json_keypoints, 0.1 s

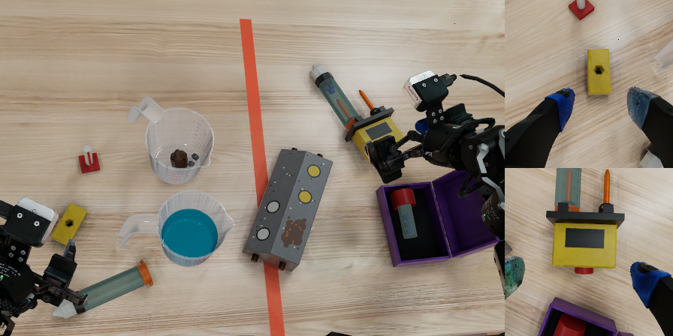R 376 -191 70, 50 22 -84, 40 -92 -1, 89. L 240 294 55, 66 -34 -67, -46 -89 -1, 45. Camera 1 202 865, 37 -20 -91, -8 -98 18
{"right": {"points": [316.5, -217.6, 170.9, 354.5, -141.3, 70.4, 397.7, -240.9, 69.8]}, "left": {"points": [161.4, 334.6, 136.1, 225.2, 265.2, 55.0, 255.6, 323.0, 55.7]}}

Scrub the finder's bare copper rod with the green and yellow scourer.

{"right": {"points": [319.7, -215.8, 162.9, 358.1, -139.5, 62.3, 401.1, -240.4, 62.0]}, "left": {"points": [164.7, 333.5, 128.2, 228.4, 264.4, 46.7, 258.7, 322.3, 47.6]}}
